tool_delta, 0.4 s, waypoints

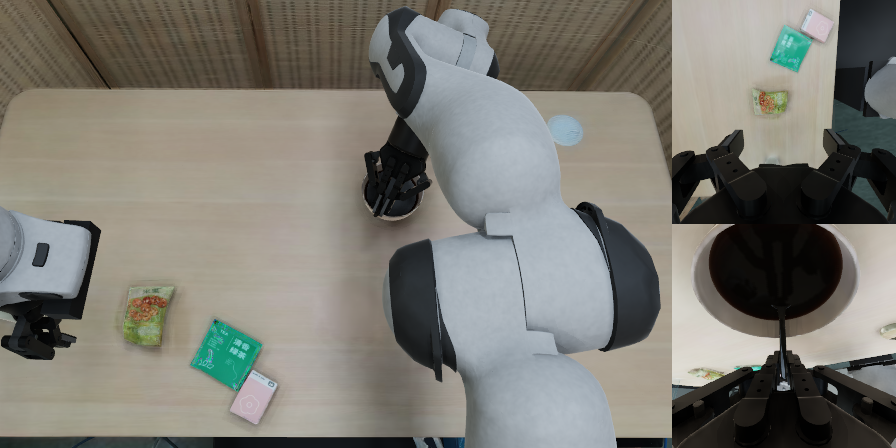R 86 797 347, -36 65 -67, 87 -3 -50, 7. L -316 588 127, -2 100 -1, -3 -1 -100, 85. Camera 888, 0 93 36, 100 0 0

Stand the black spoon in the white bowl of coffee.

R507498500501502497493
